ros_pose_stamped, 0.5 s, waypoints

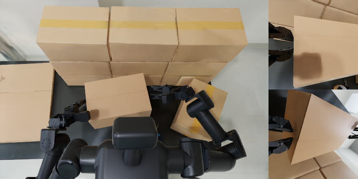R 392 -101 334, 25 75 -62, 83 16 53, 18. L 312 272 335, 59 -29 -76, -81 -16 -56, 18. Camera -10 5 1444, 35 -2 -94, 0 -100 2
right_pose: {position: {x: 0.3922, y: -0.1012, z: 0.3344}, orientation: {x: -0.490, y: -0.753, z: -0.424, w: 0.111}}
right_gripper: {position: 0.0180}
left_pose: {position: {x: 0.3123, y: 0.2720, z: 0.3351}, orientation: {x: -0.686, y: 0.639, z: -0.335, w: 0.100}}
left_gripper: {position: 0.0179}

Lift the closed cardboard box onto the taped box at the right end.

right_pose: {position: {x: 0.3873, y: -0.1262, z: 0.3494}, orientation: {x: -0.498, y: -0.747, z: -0.427, w: 0.108}}
right_gripper: {position: 0.0184}
left_pose: {position: {x: 0.3224, y: 0.2370, z: 0.3501}, orientation: {x: -0.678, y: 0.644, z: -0.342, w: 0.095}}
left_gripper: {position: 0.0182}
